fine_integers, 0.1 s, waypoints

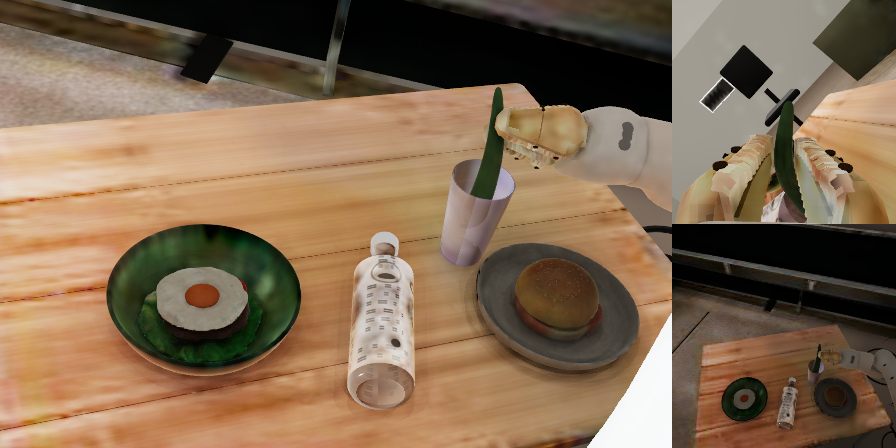R 603 -184 166, 23 97 7, 67 -11 -73, 18. Camera -110 220 704, 71 -24 -67, -20 -97 13
60266,-18399,16611,-14981,-3917,-7854,1799

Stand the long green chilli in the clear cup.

60263,-18381,15510,-15045,-3930,-7883,3672
